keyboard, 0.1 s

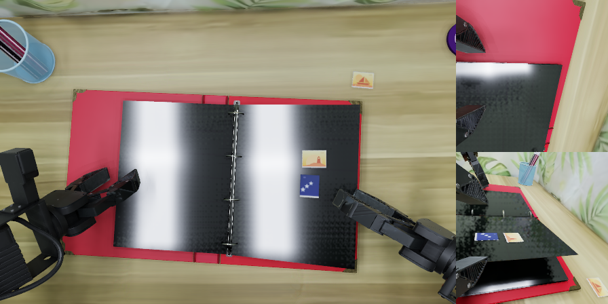R 170 622 -38, -71 52 47, 57 82 -4, 71. L -229 688 -3, 40 80 44, 90 -42 -5, 71. Camera 720, -4 100 6, 100 4 0

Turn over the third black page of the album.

R> a5 r11 x1 L> d4 r13 s1 k1 l1 x1
